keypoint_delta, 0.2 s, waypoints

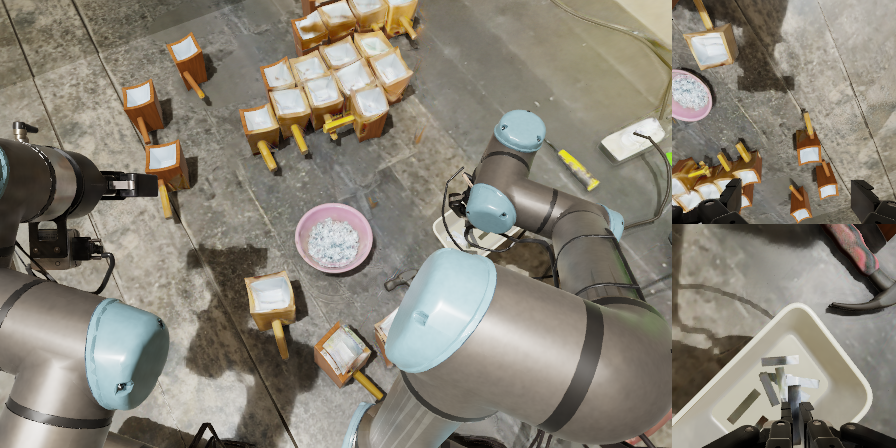R 308 937 484, 0 100 0, -99 0 11, 10. L -286 581 345, -1 87 50, -100 0 -2, 88. Camera 1024, 2 89 45, 100 -2 0

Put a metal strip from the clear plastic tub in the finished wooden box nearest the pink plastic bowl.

R419487499490500505509500495
